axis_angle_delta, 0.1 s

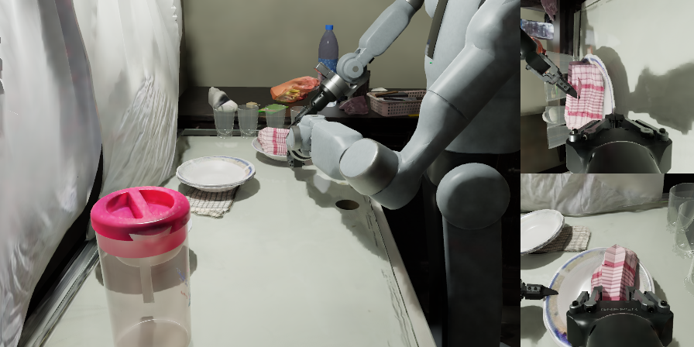R 411 -436 59, 68 23 -70, 17 -97 -16, 36. L 401 -310 28, 22 -84 -50, -13 48 -87, 3. Camera 359 1105 553, 8 -92 -38, -100 -9 0

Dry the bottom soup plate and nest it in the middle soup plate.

right position: 0.6 -0.3 0.0; rotation: 0.08 -1.00 0.00 1.8; gripper: 3.1
left gripper: 0.0
